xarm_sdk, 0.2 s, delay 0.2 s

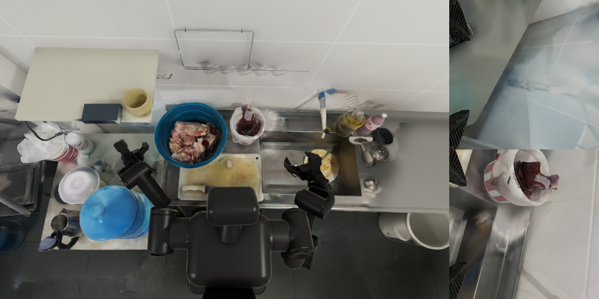R 375 -327 369, 78 23 -58, 29 -96 1, 95. L 438 526 241, 64 29 -71, 49 -87 9, 89. Camera 41 12 1506, 29 1 -96, 1 -100 0
right.set_servo_cartesian([374.7, -327.1, 368.7, 179.3, -54.4, 17.4])
right.set_gripper_position(850)
left.set_servo_cartesian([437.8, 526.2, 240.6, 172.9, -44.0, 34.3])
left.set_gripper_position(802)

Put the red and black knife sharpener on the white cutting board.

left.set_servo_cartesian([420.3, 539.5, 198.2, 173.7, -38.1, 43.5])
left.set_gripper_position(804)
